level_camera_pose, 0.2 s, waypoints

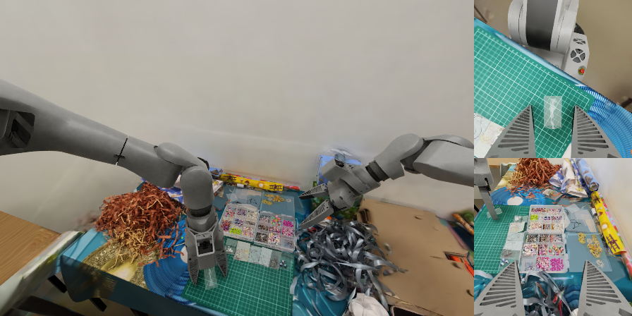R 226 505 453, -59 79 16, 25 -1 97, 119. L -79 599 287, 4 99 -16, -97 0 -24, 77. Base. Camera 622, 0 54 84, 100 0 0
R557626363441579516525499597119 L480650322504599484403500476077 B500500500

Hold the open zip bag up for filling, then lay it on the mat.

R556626363441579516526499597119 L480650322504598483403500477066 B499500499
